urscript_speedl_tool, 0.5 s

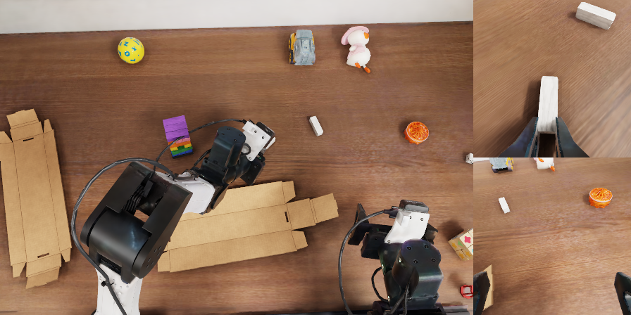R 291 780 190, 8 47 88, 99 4 -12, 100. L 55 880 366, 55 61 58, 75 -4 -67, 14. Camera 896, 0 93 37, 100 0 0

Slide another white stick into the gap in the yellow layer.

speedl(in_tool([0.000, 0.000, 0.000, 0.00, 0.00, 0.00]), a=5) # right
rq_move(0) # right
speedl(in_tool([-0.040, -0.032, -0.117, 0.52, -0.12, -0.41]), a=5) # left
rq_move(231) # left
